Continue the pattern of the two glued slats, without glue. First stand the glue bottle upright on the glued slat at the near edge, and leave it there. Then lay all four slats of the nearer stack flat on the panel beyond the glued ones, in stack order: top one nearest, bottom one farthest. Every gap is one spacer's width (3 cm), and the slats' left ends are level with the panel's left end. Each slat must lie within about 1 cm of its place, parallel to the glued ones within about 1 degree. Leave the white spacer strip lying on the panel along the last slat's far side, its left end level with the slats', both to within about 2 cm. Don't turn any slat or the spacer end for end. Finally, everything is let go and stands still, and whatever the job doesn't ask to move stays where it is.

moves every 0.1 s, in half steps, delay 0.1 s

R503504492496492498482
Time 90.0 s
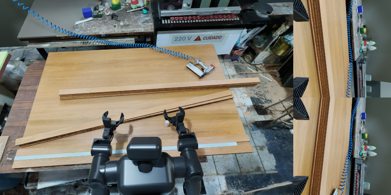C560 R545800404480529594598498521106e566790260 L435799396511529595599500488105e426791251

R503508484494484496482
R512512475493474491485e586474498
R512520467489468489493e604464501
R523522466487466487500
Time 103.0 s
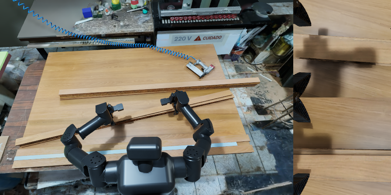C560 R554837416499600500476500597099e583762335 L425836391506600508531506405092e386753318

R497506518 L496508502496504506500
R501508518 L498510500494506504500
R501508516 L498510500496504504500
R499506514 L496508502496504504500
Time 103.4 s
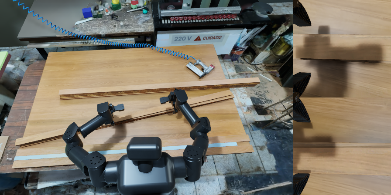C560 R553839419500600500476500597099e579760338 L424838391503600504527503404092e387752320

R499506512 L498508500496504504500
R499506514 L496508502498504504500
R499506514 L498508500496504504500
R499504508 L498506500
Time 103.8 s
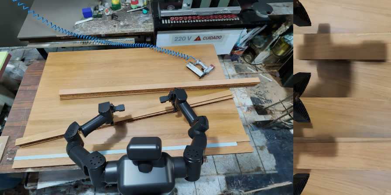C560 R553840422500600500476500597099e576759340 L424839391501600502525502403092e388752321

hold
hold
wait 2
R498516502 L500516500
R498530502 L500532500
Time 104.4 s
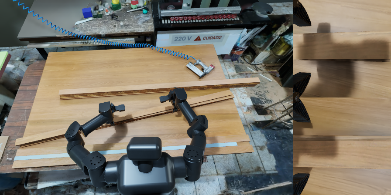C560 R553841423500600501477499597099e574759341 L423840392500600501524501403092e389753322

R500548498 L500552494
R502558498 L500562494
R502546496 L501552492
R502530498 L500534494
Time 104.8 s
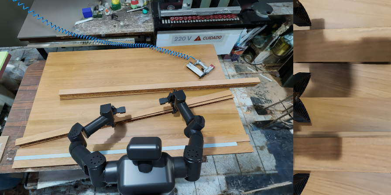C560 R553851423500600501476499597099e569760343 L423850391500600501523501403092e392756322

R502514502500498498460 L500516500500498500467
R502504500500498498460 L500506500500498500467
R502500500500500500466 L500502500500500500473
R502500500500500500482 L500500498500500500489
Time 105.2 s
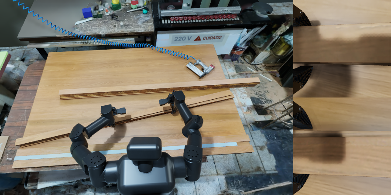C560 R553853423500600501475499597071e567759343 L423853391499600501524501403065e393758322

R502502496498500500494
hold
hold
hold
